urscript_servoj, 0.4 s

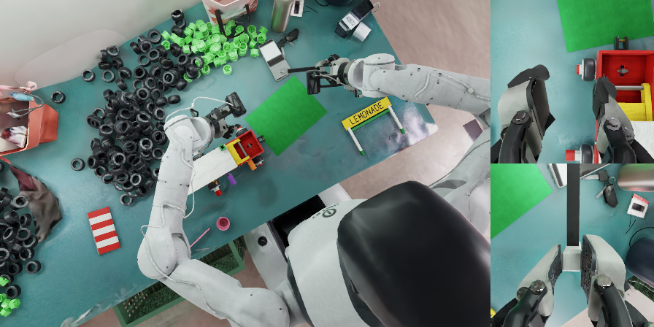R joints 16 -24 -24 -109 -38 -15 43, 489 -258 235, 51 20 -83, 84 -30 45, 17. L joints 17 -53 -16 -77 29 -50 -41, 483 78 215, 4 -61 -79, -100 -4 -3, 37. Camera 296 130 1265, 4 -2 -100, -48 -88 0
servoj([0.2777, -0.4241, -0.4115, -1.9006, -0.6547, -0.2568, 0.7512]) # right
rq_move(220) # right
servoj([0.3003, -0.9329, -0.2777, -1.3456, 0.5099, -0.8683, -0.7106]) # left
rq_move(177) # left

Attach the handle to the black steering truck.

servoj([0.2727, -0.4798, -0.4463, -1.9862, -0.8885, -0.2484, 0.7270]) # right
rq_move(255) # right
servoj([0.2878, -0.9846, -0.2468, -1.2795, 0.5594, -0.8808, -0.6129]) # left
rq_move(180) # left
